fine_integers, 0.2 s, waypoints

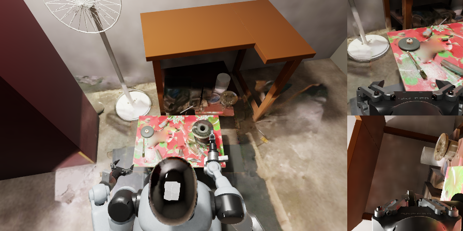R 540 -242 135, 100 -5 0, -1 -20 -98, 12. L 296 325 121, 78 -22 -59, -27 -96 1, 102. Camera -118 -14 1293, 55 3 -83, 2 -100 -2
53953,-24165,13488,-13422,11440,-13901,1214,29601,32463,12100,26686,-3576,13511,10180

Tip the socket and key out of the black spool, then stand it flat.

53715,-27098,11756,-12206,12288,-12988,0,29601,32463,12100,26686,-3576,13511,10180
